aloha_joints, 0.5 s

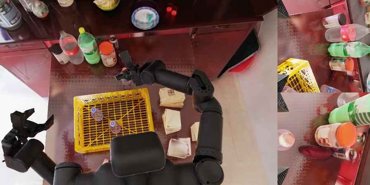R joints 97 -160 -82 -75 -108 30 -33, 613 31 174, 55 28 -79, 44 -90 -1, 103. L joints 4 9 48 -129 -31 46 -92, 375 449 253, 75 -30 -59, -39 -92 -2, 103. Camera 17 -20 1313, 37 -2 -93, -9 -100 -2
[0.063, 0.151, 0.829, -2.252, -0.548, 0.802, -1.601, 1.00, 1.694, -2.796, -1.440, -1.304, -1.887, 0.516, -0.577, 1.00]

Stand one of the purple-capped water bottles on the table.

[0.063, 0.151, 0.829, -2.252, -0.548, 0.802, -1.601, 1.00, 1.573, -2.741, -1.439, -1.367, -1.931, 0.712, -0.549, 1.00]
